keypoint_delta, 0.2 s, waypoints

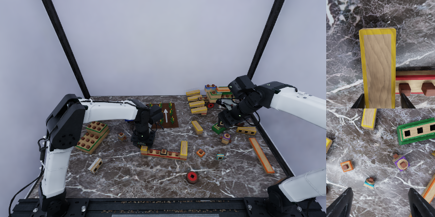R 273 481 466, -15 92 37, 92 0 39, 65. L -97 616 431, 0 100 0, 99 0 -16, 43. Camera 660, -1 65 76, 100 1 0

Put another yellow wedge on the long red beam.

R439487539476477527478474544 L496441505507498500499500501
